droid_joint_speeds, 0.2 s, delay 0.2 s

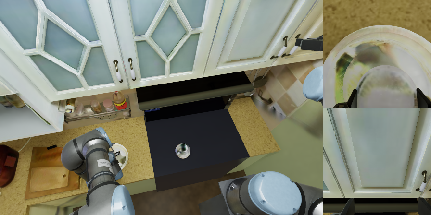R joints -117 -61 -128 -28 114 -16, 377 -526 1195, 84 2 -55, 1 -100 -1, 88. L joints -72 -212 -66 29 91 3, 510 332 122, 34 13 -93, 25 -97 -4, 79. Camera -2 26 1561, 52 -11 -85, -20 -98 0

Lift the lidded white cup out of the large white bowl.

[0.00, 0.00, 0.00, 0.00, 0.00, 0.00, 0.00, 0.00, 0.06, -0.08, 0.02, 0.00, 0.00, 0.56]
